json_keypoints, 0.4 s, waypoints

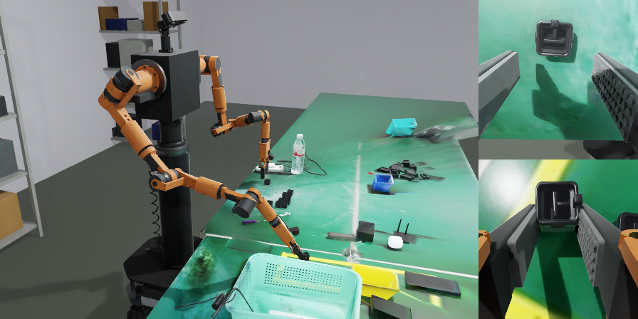R 692 -310 24, 50 28 -82, 50 -87 1, 27. L 351 349 52, 0 0 -100, -1 -100 0, 54. Camera 935 -1682 909, -32 88 -34, 94 34 0
{"right": {"points": [632.0, -342.7, 122.6, 680.4, -289.3, 23.8, 703.6, -329.8, 24.3]}, "left": {"points": [350.6, 349.0, 171.8, 351.0, 312.2, 51.7, 351.4, 386.6, 51.9]}}

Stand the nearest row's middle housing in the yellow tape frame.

{"right": {"points": [631.6, -343.7, 117.3, 675.9, -283.3, 18.8, 706.6, -335.5, 19.3]}, "left": {"points": [351.3, 352.4, 171.0, 350.8, 314.3, 51.0, 351.6, 390.1, 50.9]}}
